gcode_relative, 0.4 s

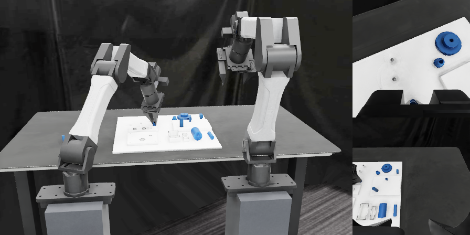R 333 -256 227, 73 -2 -68, -2 -100 1, 73. L 514 23 25, 51 -23 -83, -41 -91 0, 10. Camera -843 66 496, 94 -9 -32, -10 -100 0

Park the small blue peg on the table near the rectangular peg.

T2 G91 G1 X-34.4 Y58.6 Z30.8 A-2.8 B-4.9 C8.8 S0.0
